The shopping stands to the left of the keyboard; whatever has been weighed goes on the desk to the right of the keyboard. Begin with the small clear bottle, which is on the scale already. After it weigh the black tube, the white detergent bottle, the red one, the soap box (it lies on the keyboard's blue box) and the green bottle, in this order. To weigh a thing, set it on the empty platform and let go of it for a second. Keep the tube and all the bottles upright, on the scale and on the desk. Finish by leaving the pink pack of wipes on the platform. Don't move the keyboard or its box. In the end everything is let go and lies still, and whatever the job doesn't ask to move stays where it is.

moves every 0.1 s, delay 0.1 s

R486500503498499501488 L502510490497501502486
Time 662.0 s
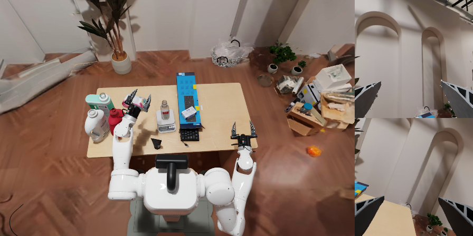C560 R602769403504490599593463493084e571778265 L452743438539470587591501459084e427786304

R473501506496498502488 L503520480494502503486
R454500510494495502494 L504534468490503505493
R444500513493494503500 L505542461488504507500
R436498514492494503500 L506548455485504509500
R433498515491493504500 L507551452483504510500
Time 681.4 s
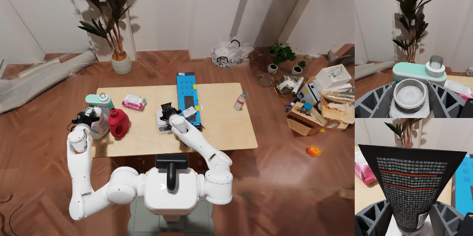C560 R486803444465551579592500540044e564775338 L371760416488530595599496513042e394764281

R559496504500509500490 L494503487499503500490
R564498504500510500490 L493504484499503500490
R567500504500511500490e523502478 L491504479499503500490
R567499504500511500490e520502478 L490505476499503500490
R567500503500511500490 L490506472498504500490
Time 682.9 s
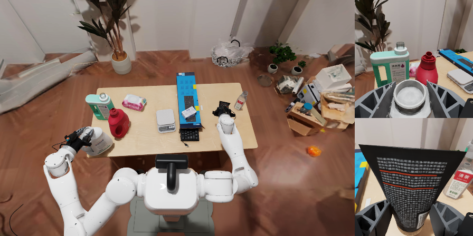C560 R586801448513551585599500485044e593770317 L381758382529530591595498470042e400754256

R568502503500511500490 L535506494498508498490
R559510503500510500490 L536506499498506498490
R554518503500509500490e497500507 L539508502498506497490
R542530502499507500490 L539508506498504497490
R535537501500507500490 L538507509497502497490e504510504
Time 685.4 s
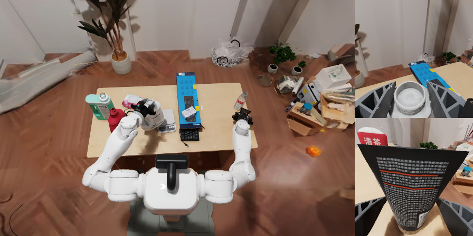C560 R627825449532552579593500462075e590769324 L466750431533531589594497466042e401768319

L538503530500500500490e519494540
L536504529
L531507525499500501490
L528509521498500502490
L523511516e512493520
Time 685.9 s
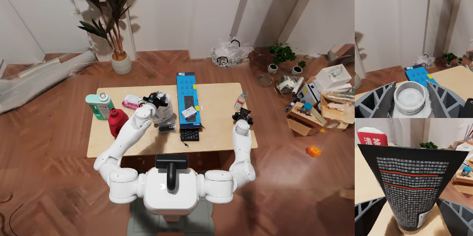C560 R627825449532552579593500462075e590769324 L480752444532532589594497467042e411767334

L519512512499500502490e506492515
L513513507499500503490
L509512504499500503490
L508509502
L507509500
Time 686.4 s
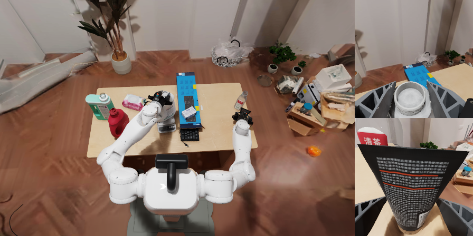C560 R627825449532552579593500462075e590769324 L485757449530533589595499468042e413765340

L506509499e497496502
L506510498e496495503
L505511498498502502490
L505511498498501502490
L504511498498501502537
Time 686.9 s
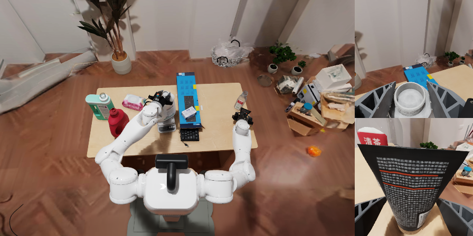C560 R627825449532552579593500462075e590769324 L485757449531532590595499468042e412764340

L504511497498501502537
L504515496496501503530
L504525496494501504511
L504518497496501502500
L503511497
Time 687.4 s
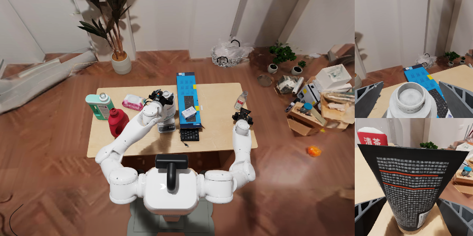C560 R627825449532552579593500462075e590769324 L486756449531533589595500468077e412763341

L502506498
L501504499
L500503500
hold
hold
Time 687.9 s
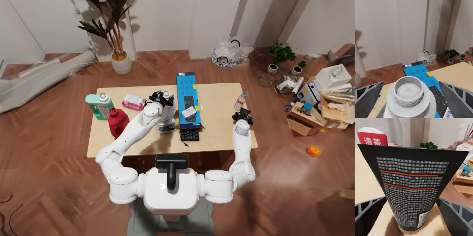C560 R627825449532552579593500462075e590769323 L486759448531534589595500467078e412764340

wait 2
R497494493 L497495491
R495488486 L494491482
R488478482501498499500 L483487473501497500500
R481472480501497499500 L474488468501495500500
R469465484502496500500 L460494466501491500500e473499470
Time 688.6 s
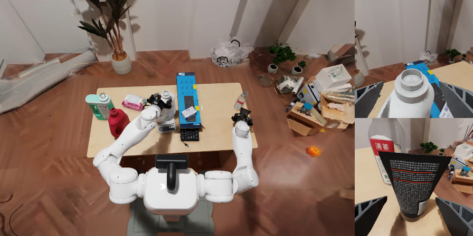C560 R622818442531552579593500463075e594769315 L480755438527534590596500471078e407765333

R462459489503494500500 L448499468501486500500e471497465
R454455494503492500500 L440505469501481500500
R452454497502492500500 L436508470501478500500
R449454499503491500500 L435510469500477500500
R449454499504491500500e494506500 L435510469500476500500
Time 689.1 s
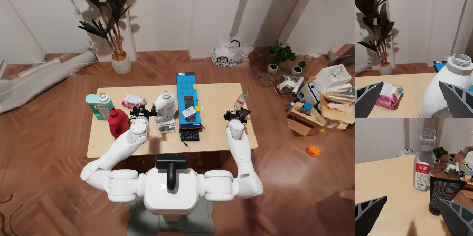C560 R601799439522550584597501474075e596769307 L452756424498532595600500503078e397765317

R447457498503491500500e492507503 L436510470501477501500
R445457498504490500500 L436510470501479501500e494501461
R443459498504488500500 L441509473500483500500e496500462
R442463498504488501500 L447509475500485499500
R441464498504488501500 L462505482500489501500
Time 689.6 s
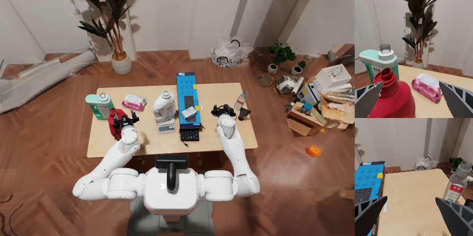C560 R573779438506546589600501492075e594771310 L419761410463531587592499539078e393765300

R440464497504487500500e499494519 L477503488500494501500
R441464497504487500500e501491522 L489500495e505505490
R442464497504487500500 L496499499e508510495
R440466497503487500500
R440468497503488500500e491492530
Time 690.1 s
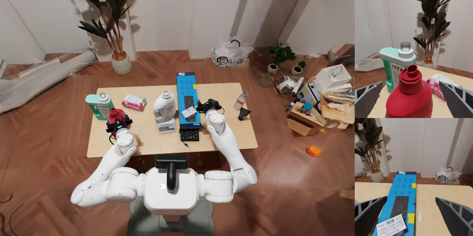C560 R543761437486541590599502515075e591770321 L411762406456531584588500547078e393765293

R438474497504488501500e491490529
R438481496504489500500 Le508509498
R434489496503490500500 Le510511498
R434494497502490500500e479494528
R442498496502491500500e485490524
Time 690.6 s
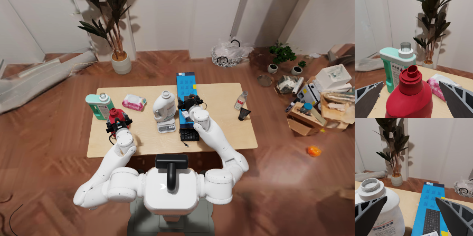C560 R510751436468536587594501534075e582768335 L410762406456531584588500547078e395767292

R451498497502493499500
R465499498501495500500 Le510510498
R478498499501497500500 Le512512498
R491499500e503491507
R497500500e507491504
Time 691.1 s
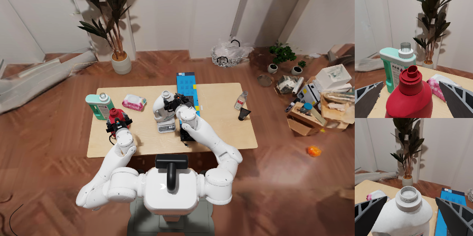C560 R490751435459534585590500543075e575766343 L410762406456531584588500547078e397769292

R502500501
hold
hold
hold
hold
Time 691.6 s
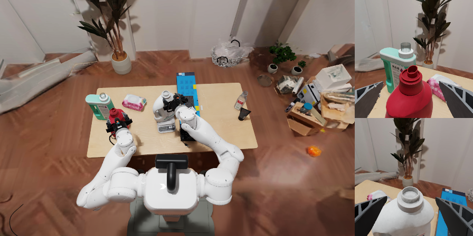C560 R490751435459534585590500543075e576763345 L410762406456531584588500547078e398770292

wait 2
R496505507 L497504505
R492511513 L493508511
R488516519 L488511518
R486516523e491492512 L486511522e503503511
R488512522e491491512 L486510522e503504512
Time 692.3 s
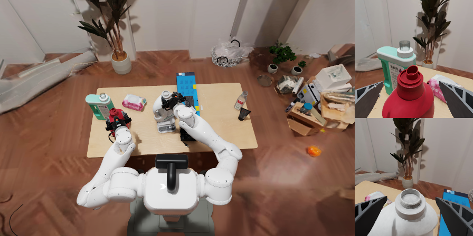C560 R486755441459534585590500543075e574763347 L408766412456531584589500546078e398770293

R491509519 L488509521
R493506512 L490506518
R496504507 L492504514
R497502504500499500460 L495502509
R498501502500500500460 L497500506
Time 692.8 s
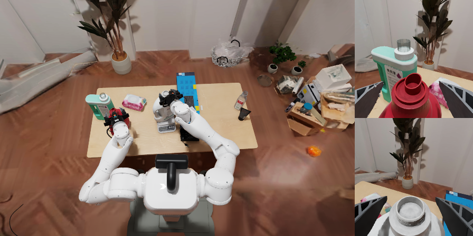C560 R483758448459534585590500544068e570760350 L403770420456531584588500547078e398771298

R499501501500500500460 L498500504500500500460
R499500500500500500460 L498500503500500500460
R499500500500500500460 L499500502500500500460
R499500500500500500460 L499499501500500500460
R499496500500500500460 L500501501500500500460
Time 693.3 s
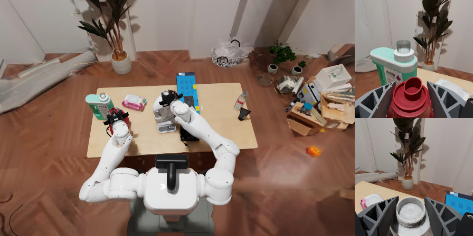C560 R483758449459534585590500543041e570760351 L402769422456531584588500547043e398771299

R499492500 L500501501500500500460
R499491500 L500501501500500500460
R499489501
R499490501 L500497500
R499490501 L500493500
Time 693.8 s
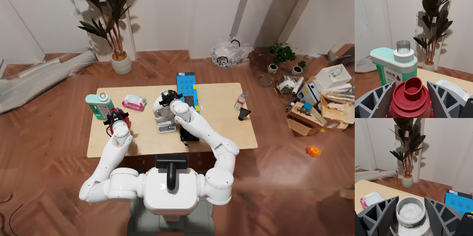C560 R483758448460536584590499543041e570760351 L402769422456531584588500547043e398771299

R499490501 L500491500
R499490501 L499490500
R499490501e503494503 L499490501
R499490501e504493503 L500490501
R499487501503500499490 L499490501
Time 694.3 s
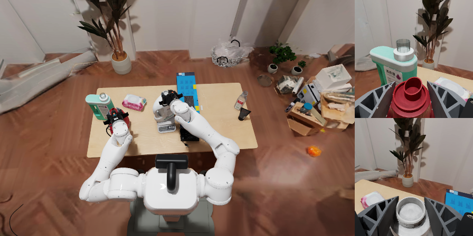C560 R483758448460536584590500544041e570759352 L402770422456533584589500546043e398771299

R500483501504500499490 L499490501
R500479501504500498490 L499490501
R499477500504500498490 L499490501
R499483501503500500490 L499486501
R498488500 L499483501
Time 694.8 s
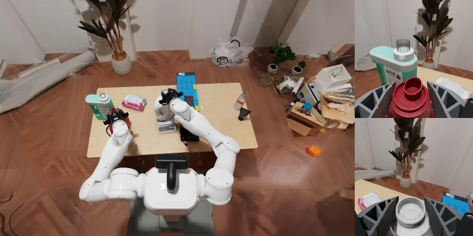C560 R483754448461536585590495544041e570757353 L402770422456533583589500546043e398771300

R499491500 L499478501
R500491501 L498473501503499501490
R500491501e504493503 L497475502504499501490
R500491501e504493503 L497481502505499500490
R500493501 L498487501504499500490
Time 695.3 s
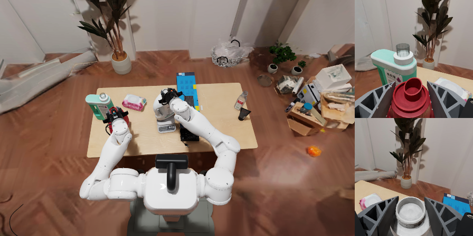C560 R483753448460535585590495544041e570756354 L402766422456534583589502546043e398771302

R501497501 L498487501504499500490
R501498501 L498487501504499501490
L498487501503499501490
L499490500
L499494500
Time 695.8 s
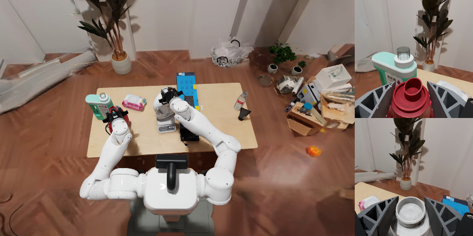C560 R483751449460534585590495544041e571755354 L402764422456532584588501547043e398771302

L499498500
hold
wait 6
R501499500 L501498500
R502497501 L502497501
R506494502500501500490 L507494502500501500490
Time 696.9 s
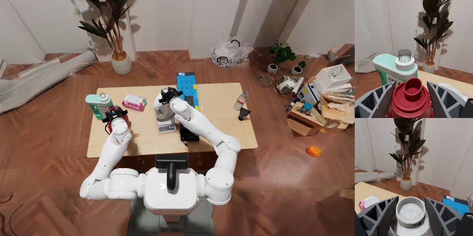C560 R483751449460534585590495544041e571754354 L401762422455531583588501548043e399771303

R509491504500502500490 L512493503500503499490
R515488507501503500490 L517490505500504499490
R519486509501504500490 L519488505500503500490
R525487511500505500490 L524486507500504500490
R528488513500505500490e511489501 L529487509500505499490
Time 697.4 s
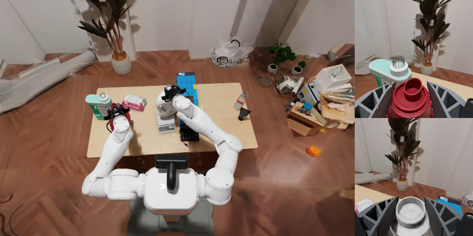C560 R489747451464534587592495539041e573753354 L407757423457531585589501545043e400771308

R534489516500507500490e513488501 L535487511500506499490
R539490519500508499490 L539487511500507499490
R546494522500509499490 L546489514500508499490
R551495524500510500490 L552492515500508500490
R556497525500512500490 L556497517499509500490
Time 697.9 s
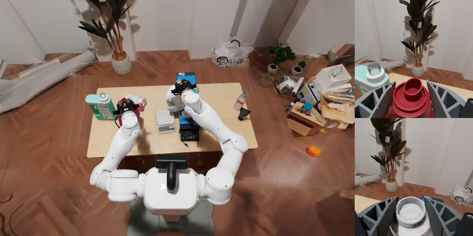C560 R507743459475534591596495528041e579748354 L424750429465531589593500536043e407773319

R557498526500512500490 L557500518499510500490
R556498526500511500490 L558501518499510500490
R557498526500511500490 L560501517499510500490
R557498525501512500490 L560502517500509500490
R557497525501512500490 L559502517500509501490
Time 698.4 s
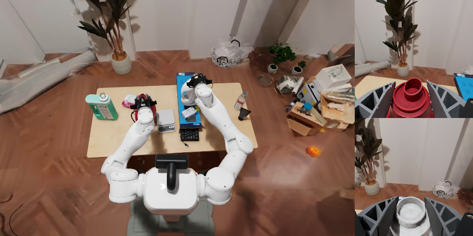C560 R535743472493534594599495509041e584745352 L451749437479531593597499523042e419774332

R557498525500511500490 L556506515499509501490
R557498525500511500490 L553508514499509500490
R556501523500511500490 L545511511499508500490
R553504522500511500490 L539512509500506500490
R547511520500509500490 L530514507500505501490
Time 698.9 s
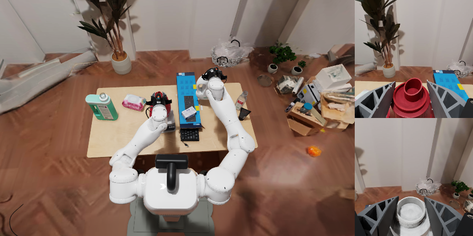C560 R562743483511534593599495490041e584742353 L475753444491531595599499510042e428773340

R542516518500508499490 L525515505499504501490
R537522515499507500490e490503505 L518514502
R534525514499507500490e488504505 L513512500
R526529510500506502490 L510509499
R519532507499504502490 L508510498
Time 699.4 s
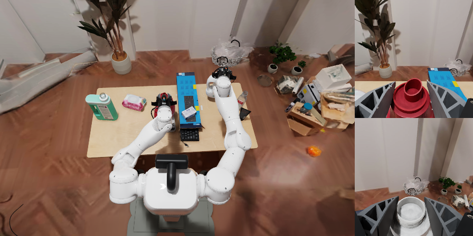C560 R581752492523533591597496477041e580741356 L481759446493531595600500508042e431773341

R514530505499502502490 L507508498
R511528503499502501490 L507506498
R508522502500502501490 L507507498
R505518501 L507507498
R502513500499500501490 L507507498499502500536
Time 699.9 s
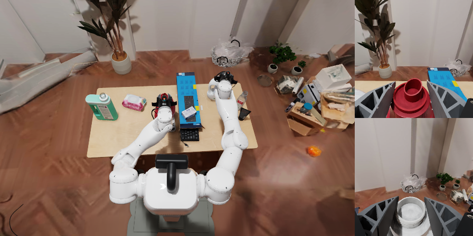C560 R587764494526534590596499473041e577743357 L482760446493530595600500508042e431773340

R502509500 L507507497499502500536
R502506500 L507512496497503501530
R501505499 L506517497496502501510
R501504499 L503512498497501501500
R501505499 L502508498
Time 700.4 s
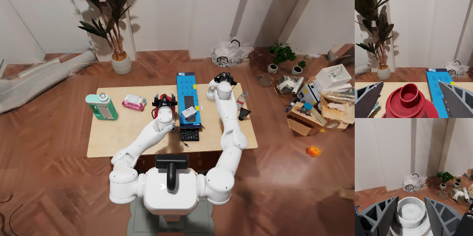C560 R587767494526535590596500473041e576744357 L483760446494530595600500506077e430773340

R501504499500500500538 L502504499
R500504498500500500538 L501503499
R500511496497499500530
R504524494494500499511
R503517496497500500500
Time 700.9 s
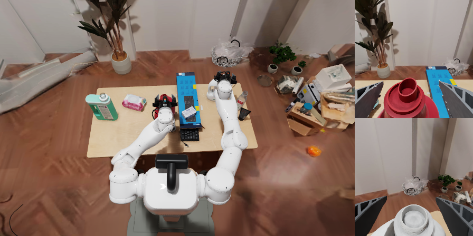C560 R587764495525532591596501473076e577744357 L483761445495531595600500506077e430773340

R501510497
R500506498
hold
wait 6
R498496492 L501495491
R496492483 L501491482
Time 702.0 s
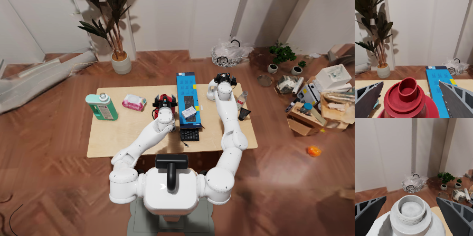C560 R587767493525534591596500473077e578745356 L483761445495531595600500505077e430774339

R489487475 L494489476
R482484470500498500500 L486489474
R468484468501494500500 L468492479501500499500
R461485467501493500500 L455495485501501499500
R450488467501490500500 L439500491501501501500
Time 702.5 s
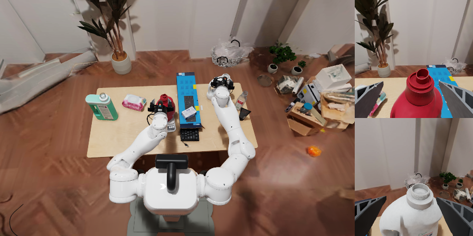C560 R577761479521534591597500478077e587751346 L475756434497531595600499504077e422775331

R445488468502488500500 L431502495502501501500
R443491467501488500500e500517487 L425503497502500501500
R443492467501487500500e496517489 L426504497502500501500
R441492468501486501500 L426504497502501501500
R443492468501486500500 L426505497
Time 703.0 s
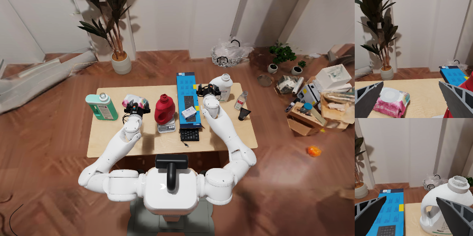C560 R544757460498533594600500502077e589758339 L439757432503527596600498497077e393762310

R442493468501485500500 L424505497501500502500e473465457
R441495467501485501500 L425506497e482470461
R441495467501486501500 L423508496500500501500
R441496467501486500500 L425506496
R442497467501488500500e482513504 L431506496500499501500
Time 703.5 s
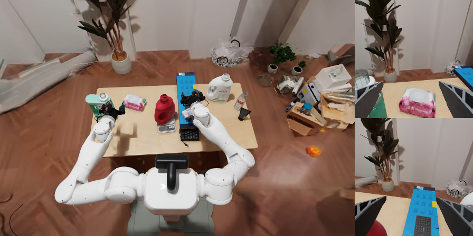C560 R517754446475532592597500526077e587761338 L406759431506525597600499494077e382748293

R442498467501489500500e478514505 L441504497
R448498471500491501500 L457503498501499501500
R456498475500493500500 L471501499
R469498483501495500500 L486500500e502504500
R480498489501496500500 L494499501e502504500
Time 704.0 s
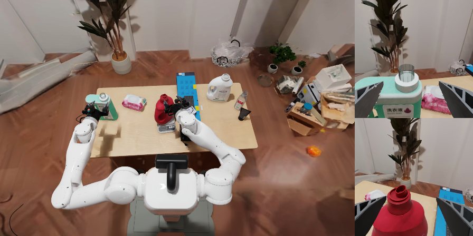C560 R491754431461532586591500541077e578766341 L385761430506525597600500493077e381745288

R492498496 L498498501
R497498499 L498499500
L498498500
Re503496502 L498498500
Re503496502 L499498500
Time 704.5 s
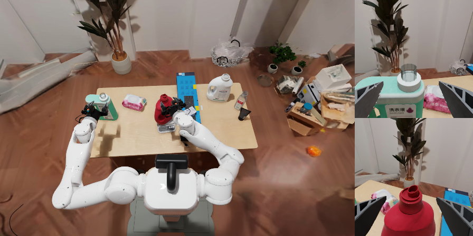C560 R487754429458531585590500544077e577766341 L384761430506525597600500494077e382746288

R502499502
hold
hold
R497505507
R492511513
R488514520
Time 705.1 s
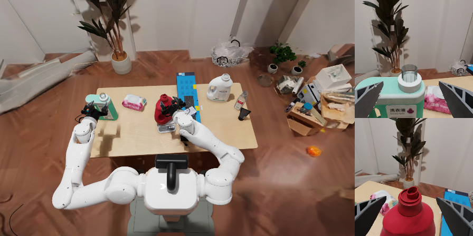C560 R486754431459531586590500544077e576765343 L384761430506524597600500494077e382746288

R486514524
R489511523
R490509519
R494505513
R496503507
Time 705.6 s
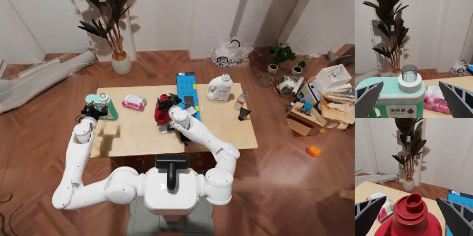C560 R481760442459531586590500544077e571764347 L384761430506524597600500494077e382746288

R498501504500500500460
R498501502500500501460
R498500501500500501460
R499501500500500500460
R499501500500500500460
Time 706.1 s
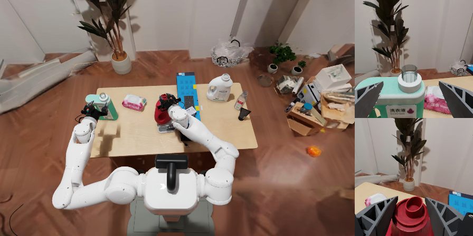C560 R480760443459531586590500544043e570764348 L384761430506524597600500494077e382746288

R499501500500500500460
R499501500500500500460
hold
R500497500
R500493500
R500491500
R499490500
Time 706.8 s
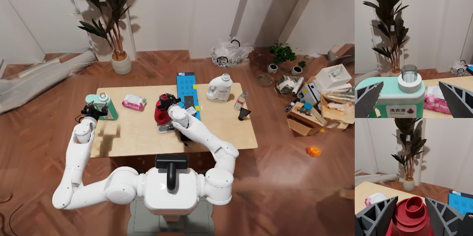C560 R480760443459532585590500543043e570763348 L384761430506524597600500494077e382746288

R499490501
R499490501
R500490501
R500490501
R500490501
R499491501
R500487501
R500484501
R500479501
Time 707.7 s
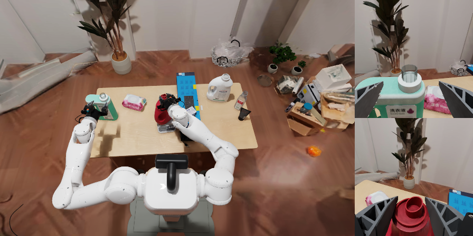C560 R480760443459534585590500544043e569763349 L384761430506524597600500494077e382746288

R499474501
R499478501503500502490
R499485501503500502490
R500490501
R500490501
